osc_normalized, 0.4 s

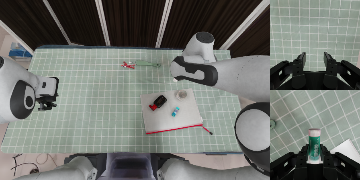R 541 -288 96, 0 0 -100, -45 -89 0, 24. L 327 350 214, 0 0 -100, -100 -6 0, 41. Camera 155 -19 878, 33 -1 -94, 3 -100 2

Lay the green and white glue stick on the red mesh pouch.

[-0.282, -0.097, 0.011, 0.000, 0.000, 0.000, 1.00, 0.000, 0.000, 0.000, 0.000, 0.000, 0.000, 0.04]
